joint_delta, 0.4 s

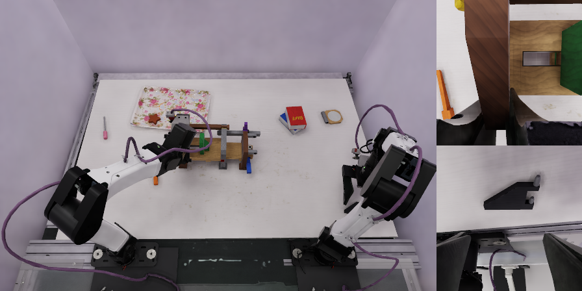R joints -33 99 62 -68 6 -21, 152 -440 56, -25 5 -97, -22 -98 0, 80. L joints -36 85 49 -15 -24 -25, 320 146 85, 71 0 -70, -2 -100 -1, 14. Camera -189 24 952, 53 -1 -85, 0 -100 0

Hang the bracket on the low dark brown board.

R494516445587498484499 L500500500500500500486
